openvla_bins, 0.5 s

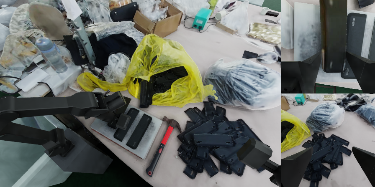R 353 160 360, 43 -22 87, 83 48 -29, 86. L -127 122 661, 17 34 93, 91 31 -28, 50. Camera 681, 0 -52 -85

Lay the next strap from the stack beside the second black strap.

128 128 128 128 128 128 255 112 138 127 131 128 143 131
